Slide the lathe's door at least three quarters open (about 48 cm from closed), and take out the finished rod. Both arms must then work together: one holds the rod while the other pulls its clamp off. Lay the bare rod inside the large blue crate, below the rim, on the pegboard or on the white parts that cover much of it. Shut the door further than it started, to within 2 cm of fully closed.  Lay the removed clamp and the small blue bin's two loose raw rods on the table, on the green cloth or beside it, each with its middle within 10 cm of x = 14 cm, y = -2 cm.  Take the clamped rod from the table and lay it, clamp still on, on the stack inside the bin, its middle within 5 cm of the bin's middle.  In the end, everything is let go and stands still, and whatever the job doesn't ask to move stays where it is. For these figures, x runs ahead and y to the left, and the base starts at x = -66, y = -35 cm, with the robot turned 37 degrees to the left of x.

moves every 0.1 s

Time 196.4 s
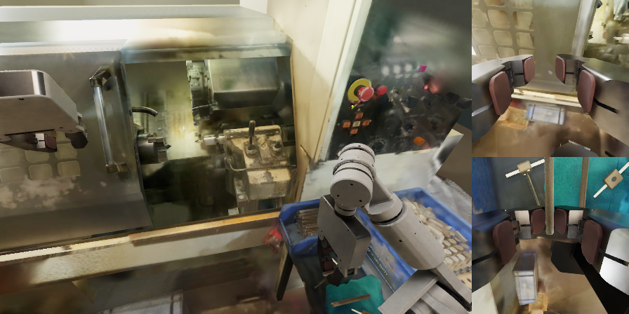C537 R578681337512599493518491402020e610625301 L400575362470572563593508536044e361525311 E500537

R503508491
R503507492
R502505495
R502505495
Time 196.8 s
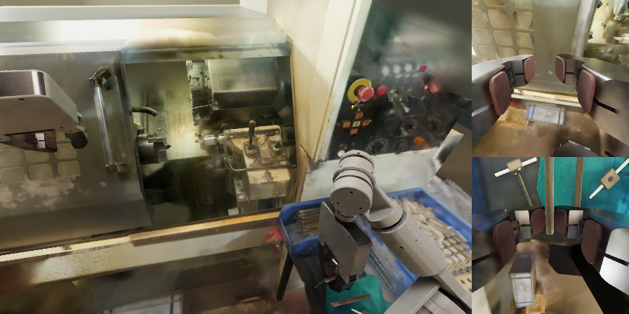C537 R579684334512599491518489402020e611627299 L400575362470572563593508536044e361525311 E500537

R502505494
R502505494
R502504495
R502504495
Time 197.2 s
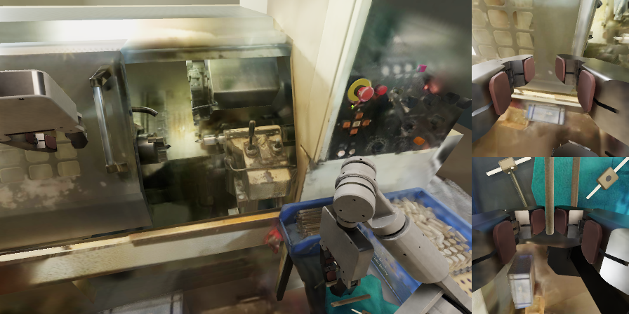C537 R580687331512599491518489402020e612629297 L400575362470572563593508536044e361525311 E500537

R502504495
R501503496
R501502497
R501502497
